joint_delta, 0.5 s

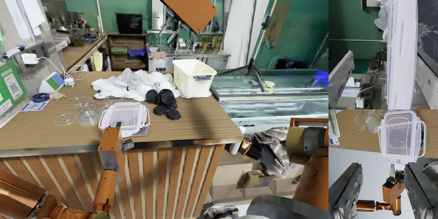R joints 67 37 -37 -79 144 72 66, 585 -327 376, 29 51 -81, -41 -70 -59, 29. L joints -13 99 27 -102 2 99 -39, 542 -124 82, 89 -46 4, 4 -2 -100, 40. Base. Head -32 34. Camera 108 -28 460, 70 -45 -56, -52 -85 4

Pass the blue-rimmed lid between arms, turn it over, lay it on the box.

R500500500500500500500499 L520510467394514619546499 B500500500 E500499
